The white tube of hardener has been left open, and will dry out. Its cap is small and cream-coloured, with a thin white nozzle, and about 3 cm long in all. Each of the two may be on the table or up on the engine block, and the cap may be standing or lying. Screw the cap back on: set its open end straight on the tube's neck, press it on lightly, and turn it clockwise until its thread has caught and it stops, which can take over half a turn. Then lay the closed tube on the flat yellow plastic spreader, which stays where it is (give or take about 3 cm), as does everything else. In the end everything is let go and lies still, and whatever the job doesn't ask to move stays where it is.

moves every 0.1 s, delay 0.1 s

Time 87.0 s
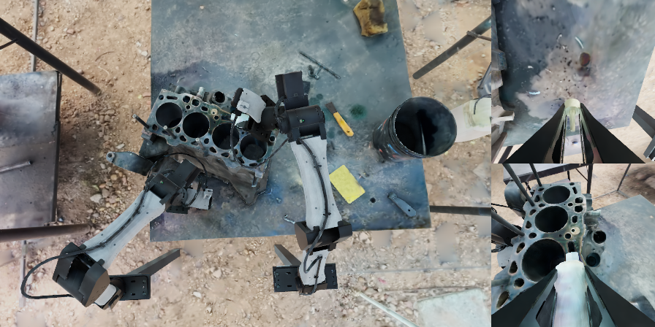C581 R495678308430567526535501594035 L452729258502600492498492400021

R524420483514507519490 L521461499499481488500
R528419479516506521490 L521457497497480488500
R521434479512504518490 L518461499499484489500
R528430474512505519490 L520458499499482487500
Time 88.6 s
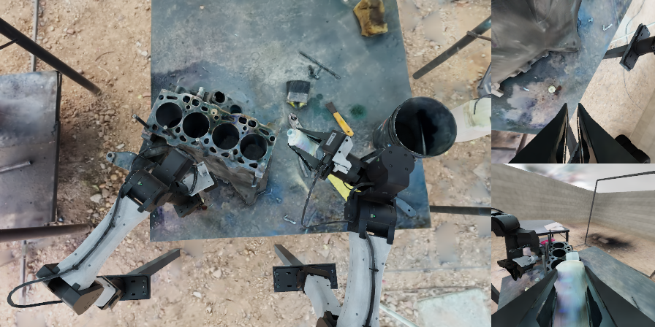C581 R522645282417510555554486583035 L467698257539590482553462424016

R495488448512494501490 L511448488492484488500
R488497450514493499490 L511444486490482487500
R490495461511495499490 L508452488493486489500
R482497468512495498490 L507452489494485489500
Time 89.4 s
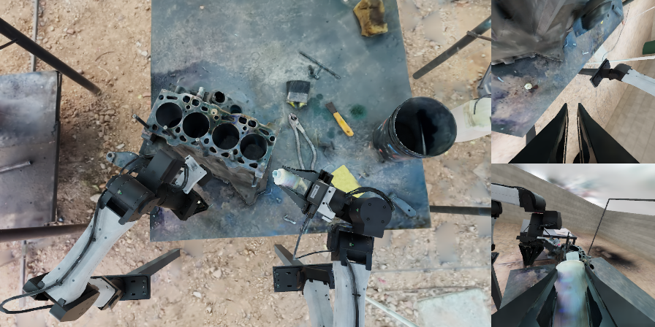C581 R513654265411502545543472586035 L471682255556581482566443451016

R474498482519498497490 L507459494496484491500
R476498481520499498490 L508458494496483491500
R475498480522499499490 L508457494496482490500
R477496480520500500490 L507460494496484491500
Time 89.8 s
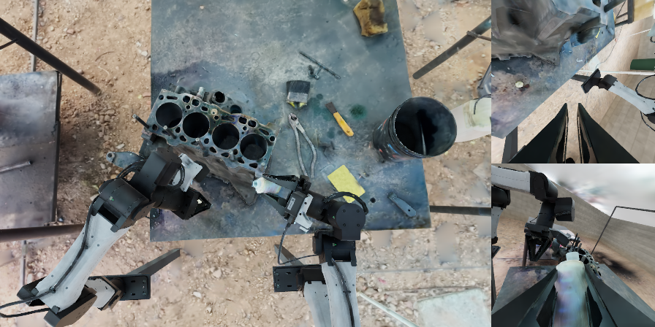C581 R502661261407498538535460584035 L473676256563577488570437465016

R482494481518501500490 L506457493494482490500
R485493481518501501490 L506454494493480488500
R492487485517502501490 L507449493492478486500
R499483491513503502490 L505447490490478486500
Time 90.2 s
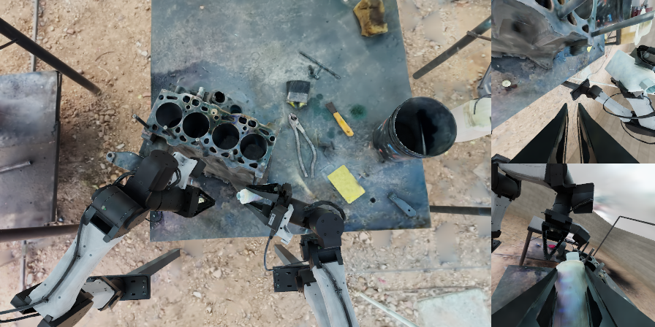C581 R495665256406495534532452582035 L475669258570571496569431480016

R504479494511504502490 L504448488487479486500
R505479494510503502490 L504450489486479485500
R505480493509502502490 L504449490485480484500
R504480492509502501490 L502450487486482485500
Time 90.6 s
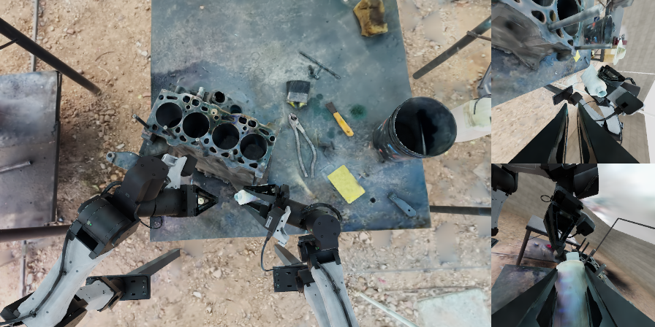C581 R494665256407494535534450580035 L477659258578562505562422502016

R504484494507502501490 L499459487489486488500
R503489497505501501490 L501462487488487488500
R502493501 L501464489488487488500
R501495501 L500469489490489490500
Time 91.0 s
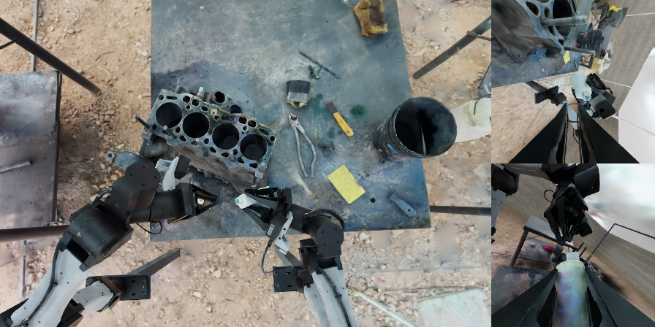C581 R495662255407490535535445576035 L479652257584554509551417522016

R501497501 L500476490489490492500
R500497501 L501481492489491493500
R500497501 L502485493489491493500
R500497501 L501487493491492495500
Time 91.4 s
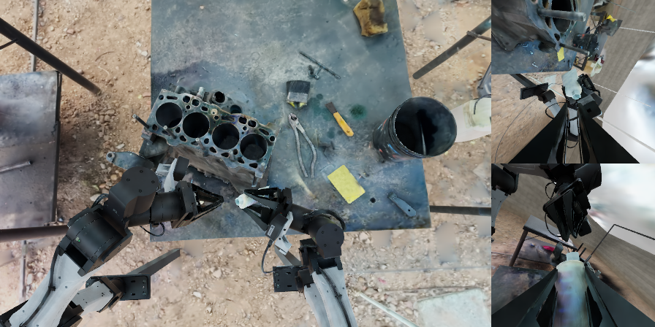C581 R495661255407490535535445576035 L481648257587548512541417537016

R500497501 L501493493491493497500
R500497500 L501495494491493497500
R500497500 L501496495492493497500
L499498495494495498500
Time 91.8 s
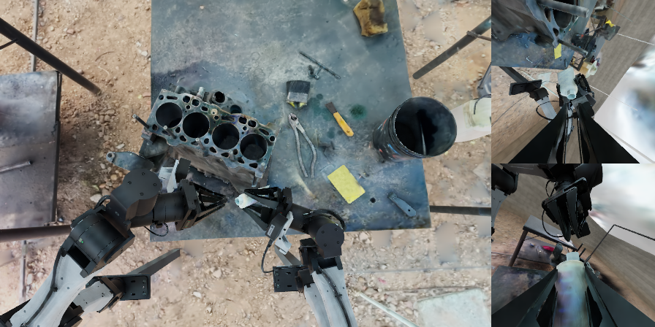C581 R495661255407490535535444575035 L483648257588547512537419546016

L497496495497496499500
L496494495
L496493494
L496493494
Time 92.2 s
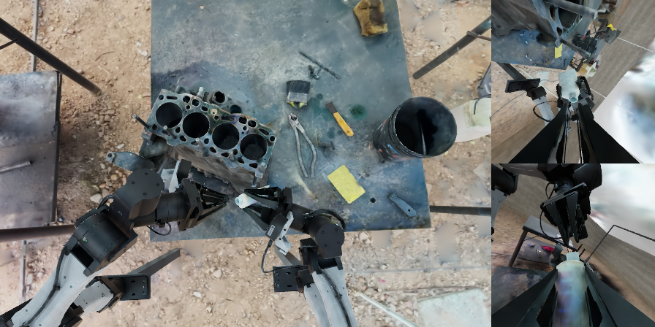C581 R495661255407490535535444575035 L483649257587547513535421550016

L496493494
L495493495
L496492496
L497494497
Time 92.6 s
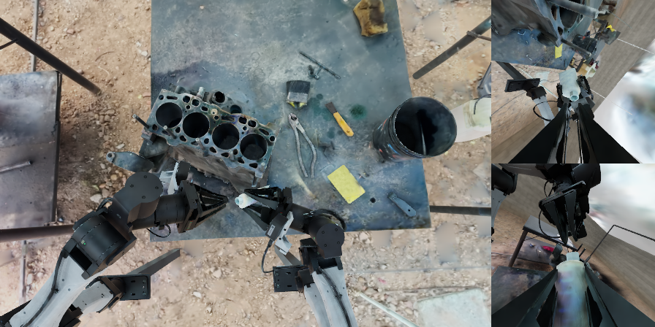C581 R495661255407490535535444575035 L482648256587546514534421550016

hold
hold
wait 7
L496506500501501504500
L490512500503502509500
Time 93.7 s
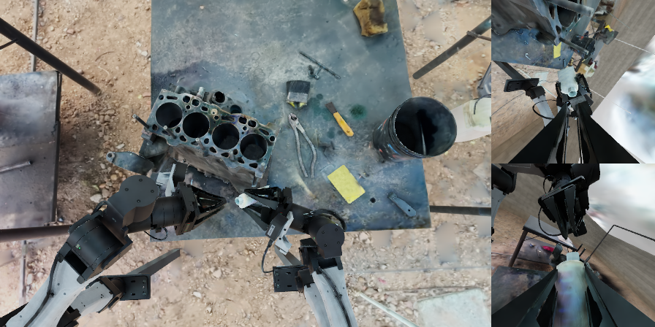C581 R495660255407490535535444575035 L482648255587546514534420550016

L482519500506503515509
L477520503510504518509
L476521507514505519509
L478526509515506521505
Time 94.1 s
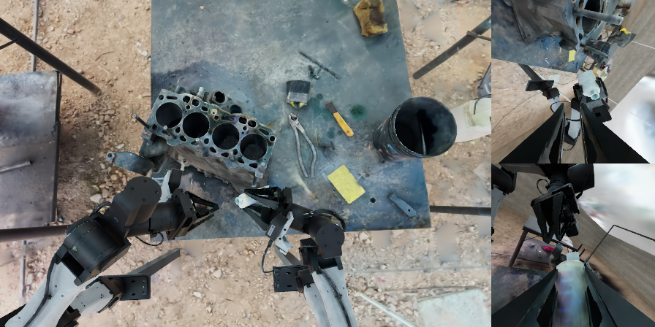C581 R495660255407490535535444575035 L475656251577563511551429548027

L479532511515506522505
L481537512514505523500
L487530512510504517500
L487537509508504519500
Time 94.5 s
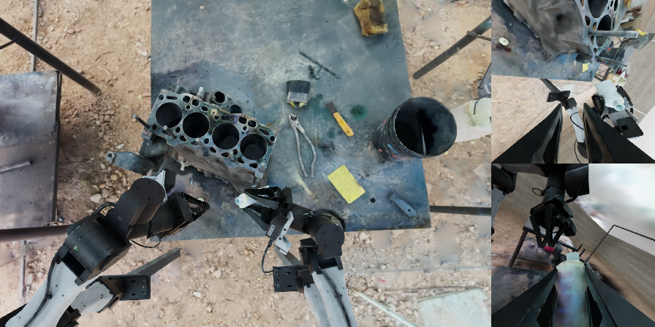C581 R495660255407490535535444575035 L469663253563576516567436538031

L487541508508504521500
L489537506506504518500
L487538507507504520500
L485542508507504522500
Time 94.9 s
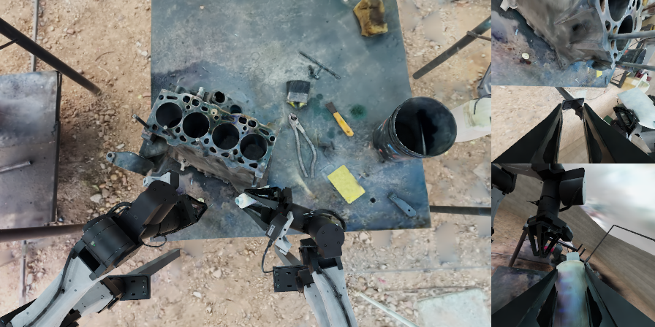C581 R495660255407490535535444575035 L467671253553583518577445532031

L487536506506503518500
L486538508507503519506
L485540509508504521506
L488533507507503518500
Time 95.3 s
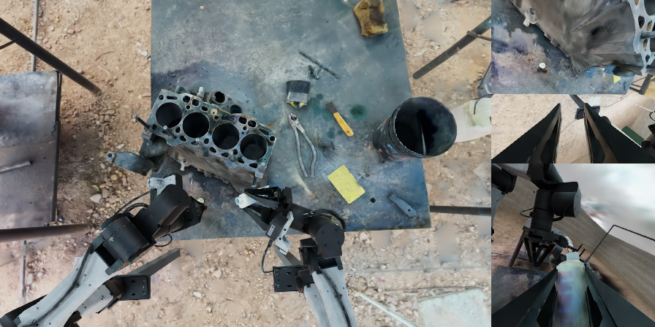C581 R495660255407490535535444575035 L463684253535591521588460526037

L487534509507503519500
L486538510508503520500
L487535508506503519500
L487534508505503519500
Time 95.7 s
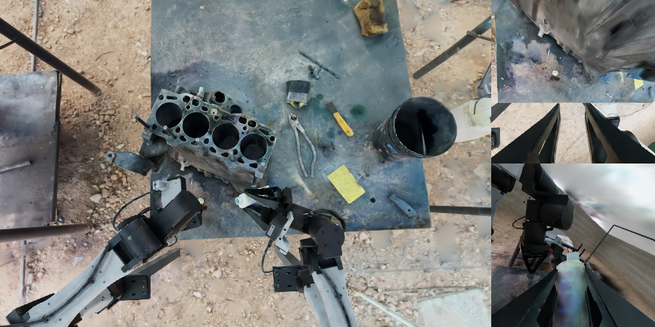C581 R495660255407490535535444575035 L460691253523594525593472521037

L488530509506503517500
L489529508505503516500
L490526506504502515500
L492522506504502512500
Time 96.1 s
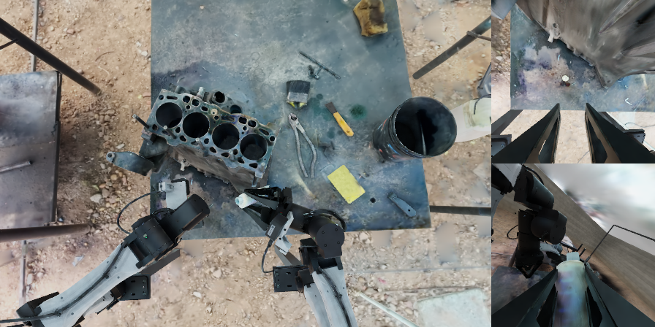C581 R495660255407490535535444575035 L458699253509595529597485517037

L493519506503502511505
L493517506502501510505
L493517505502501510500
L494518504502501510500
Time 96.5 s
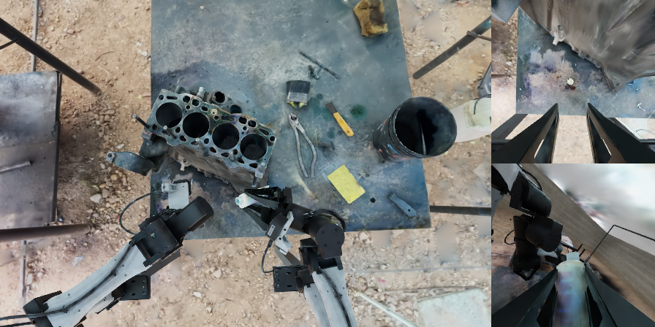C581 R495660255407490535535444575035 L456702254504595532598491516041

L494517504502502509500
L495516505502502508500
L495513504501501507500
L496510504501501506500
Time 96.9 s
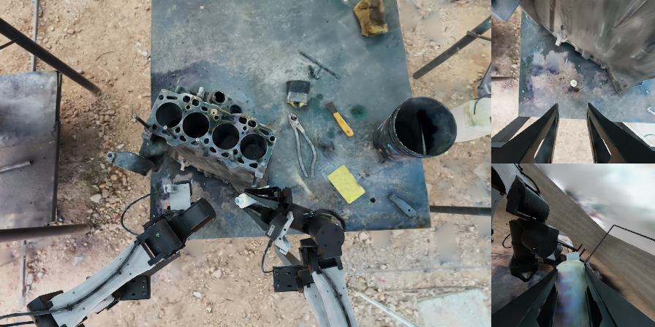C581 R495660255407490535535444575035 L456705254500594533599495515041

L497509504500501506500
L498509503500501505500
L498509503500501505500
L498508503500500505500
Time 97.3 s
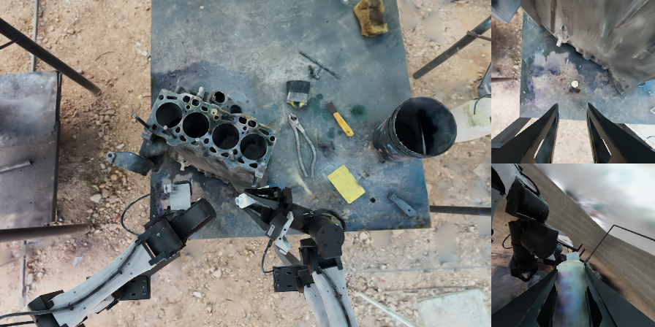C581 R495660255407490535535444575035 L455705254499594534599496515041

L498507502500500504500
L499503502
hold
hold
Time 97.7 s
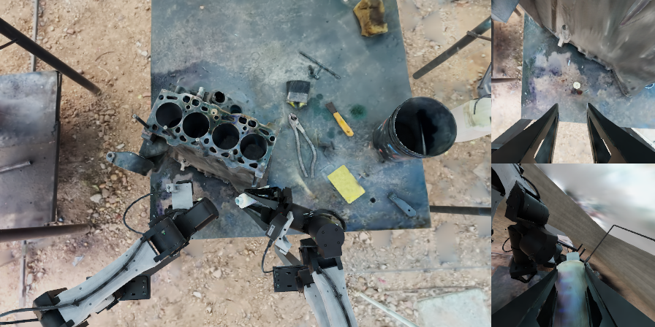C581 R495660255407490535535444575035 L455707255496594534599499515041

hold
hold
L502507502495494498500
L503514504491488496500
L506519506489483493500
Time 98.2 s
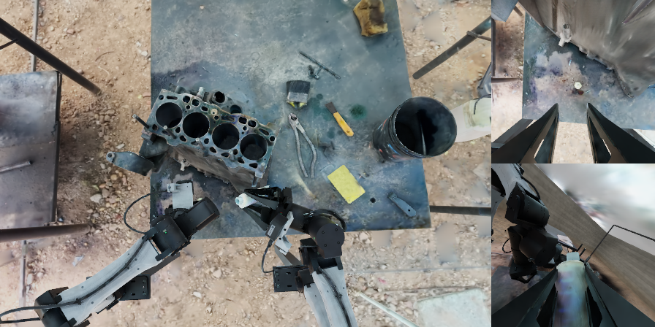C581 R495660255407490535535444575035 L455709254494595531599501515041

L506519507488479491500
L506517508488477490500
L507517508487477489500
L508517507487477489500
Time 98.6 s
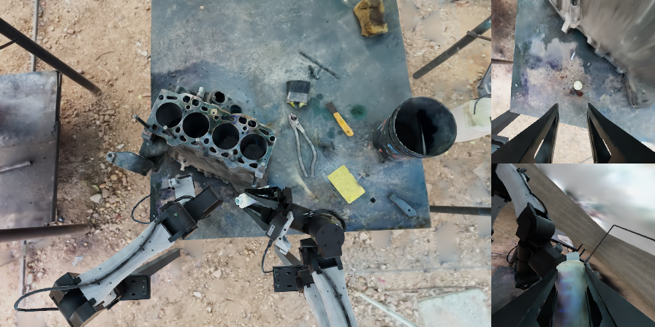C581 R495660255407490535535444575035 L455718257493598517594501534041

L508517506486476489500
L509518506486476489500
L509518507486476490500
L507518505490482492500
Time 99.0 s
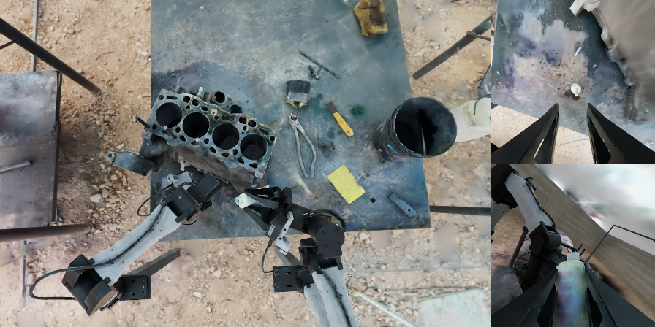C581 R495660255407490535535444575035 L455725259497600504586501551041

L506518503494488493500
L505517501497493494500
L501519499497495496500
L497517497496495498500
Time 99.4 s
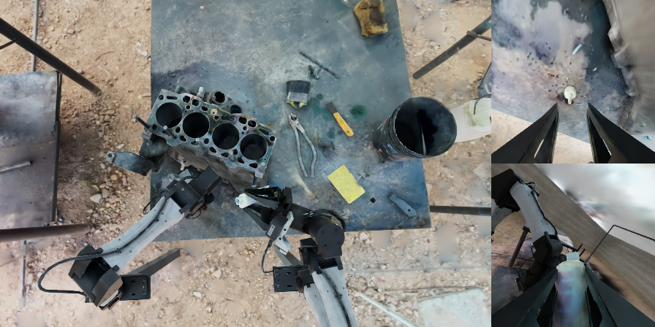C581 R495660255407490535535444575035 L457731260501600500581499559041

L497516498497496499500
L497515499497496499500
L497513499497496499500
L496513498497496499500
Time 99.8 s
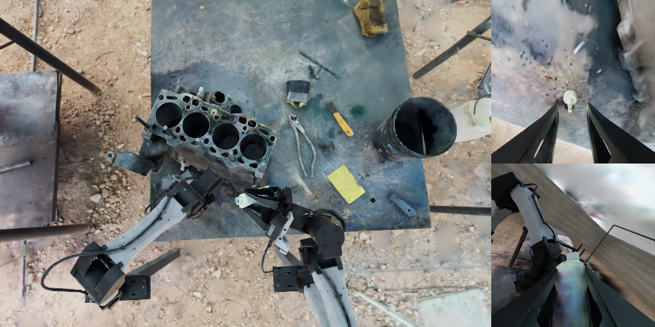C581 R495660255407490535535444575035 L457735260501600499581499559041

L497513499498496498500
L497511499498496498500
L497510499497496499500
L497510499497496499500
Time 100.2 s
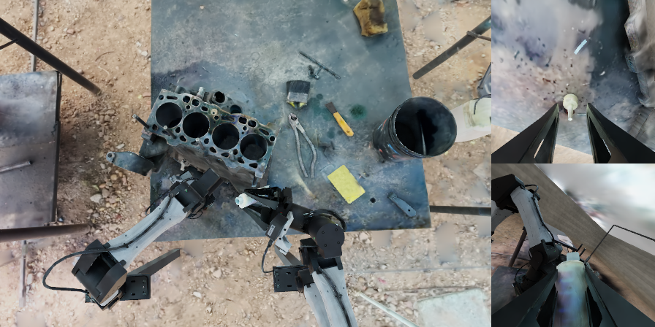C581 R495660255407490535535444575035 L457737260502600500581499559041

L497510499497496499500
L497509499498496498500
L497507499498496498500
L497505499497496499500
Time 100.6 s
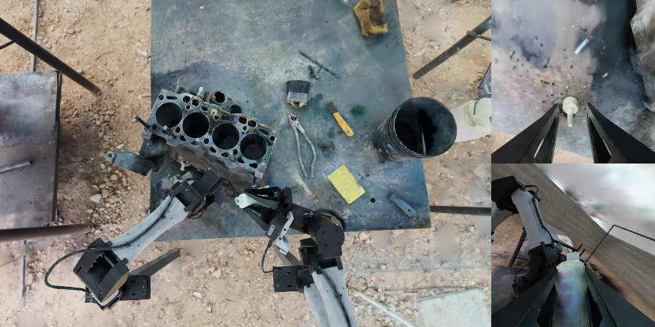C581 R495660255407490535535444575035 L457739259501600500581499559041

L498503500497496499500
L498503500498496498500
L499502501498496498500
L498501500498497498500
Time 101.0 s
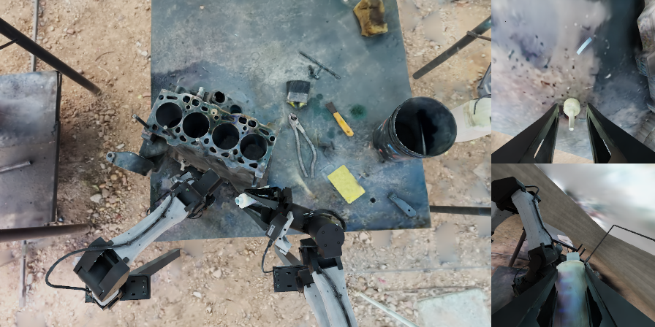C581 R495660255407490535535444575035 L457740259502600499580499560041

L498501500
L499501499
hold
hold
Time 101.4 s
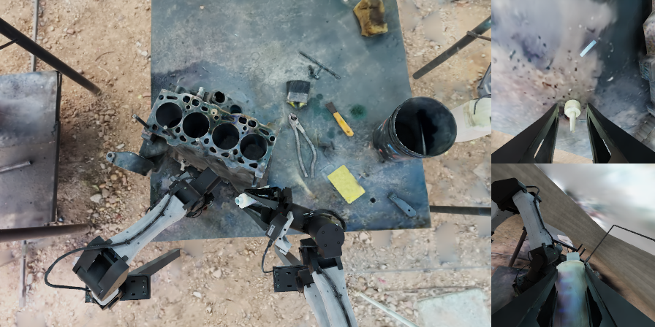C581 R495660255407490535535444575035 L456740259503600497579500562041

hold
hold
hold
L500499500501500500471
L500499500501500500471
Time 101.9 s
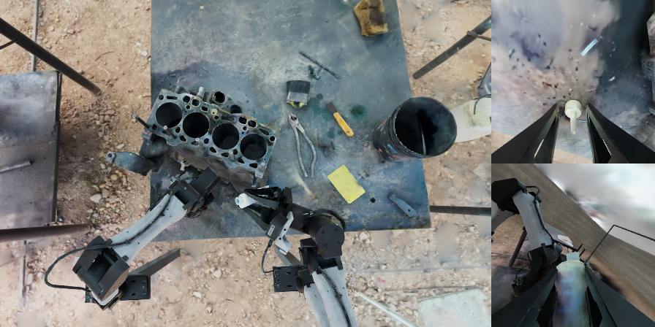C581 R495660255407490535535444575035 L456740259503600497579499562034

L500499500500500501487
L499499499500500501493
L500499500500500501493
L500499500500500501493
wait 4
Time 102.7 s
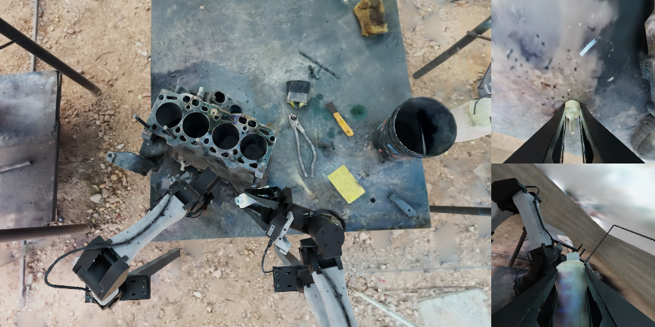C581 R495660255407490535535444575035 L456740259503600497578499562021

L501499502
L502499502
L503499503
L503499502
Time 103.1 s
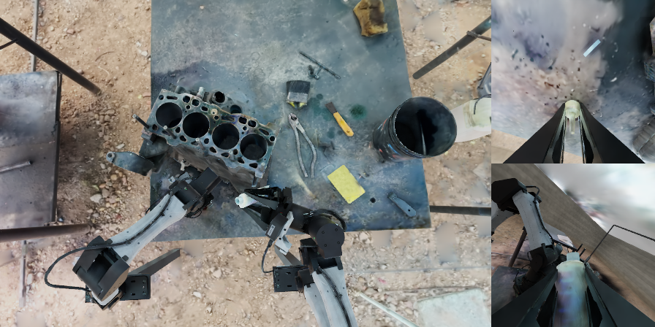C581 R495660255407490535535444575035 L456740259502600497578500562021

L502500502
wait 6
L501496500
L501491500
L501485499
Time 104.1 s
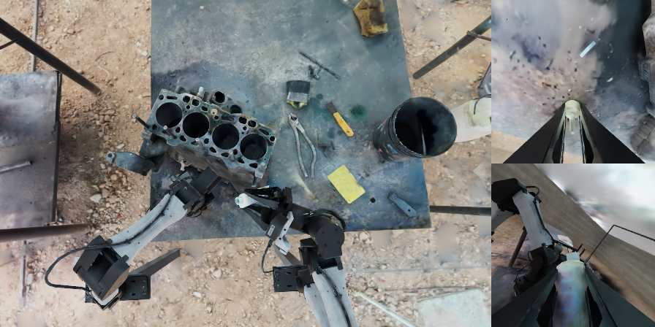C581 R495660255407490535535444575035 L456739260502600497578500562021

L500481498
L500485499
L501488500
L501489500502500498490
